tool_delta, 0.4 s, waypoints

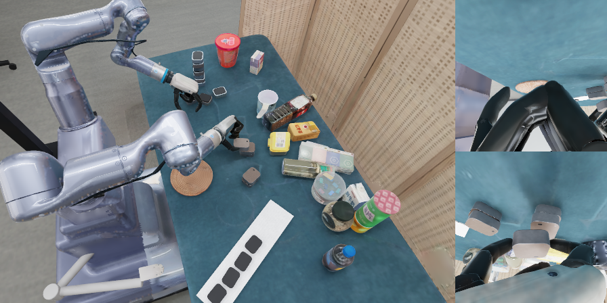R 36 822 551, 57 81 -15, 5 14 99, 46, tips 8 92 122, -3 130 144, -13 80 91, -31 83 85, -46 81 73. L -156 823 711, 0 73 -69, 100 -1 0, 55, tips 14 90 123, 31 136 139, 33 73 86, 42 80 64, 58 79 56. Camera 907, 0 85 53, 100 0 0

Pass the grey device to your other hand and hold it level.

R559435453470490452480i500500500 L423536554539500541508t500500500i500499500
